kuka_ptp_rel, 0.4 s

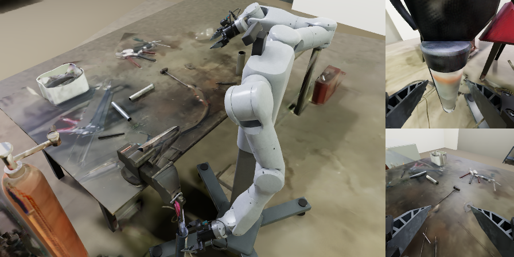R joints 13 33 -13 -119 65 33 31, 360 -396 214, 75 31 -59, 39 -92 1, 82. L joints -62 86 77 -44 -20 -44 3, 140 402 -284, 75 50 -44, 52 -85 -7, 77. Camera -146 913 963, 30 -65 -70, -91 -42 0

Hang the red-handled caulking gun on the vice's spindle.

L: PTP_REL {A1 7.85, A2 2.73, A3 0.40, A4 -8.98, A5 1.61, A6 0.14, A7 1.81}
L: GRIP(77.8)
